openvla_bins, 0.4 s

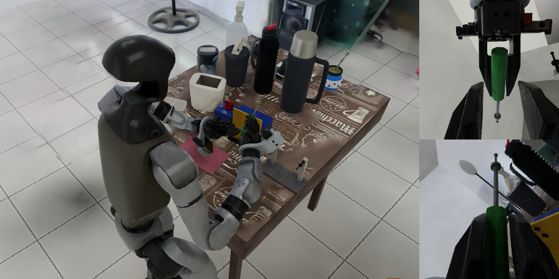R 119 -58 1000, 9 -86 50, 59 46 67, 16. L 72 -28 1023, 74 5 -68, 59 44 68, 29. Camera 864, 0 -70 -71

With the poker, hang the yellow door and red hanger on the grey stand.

128 132 126 129 128 128 0 128 128 127 128 128 128 93
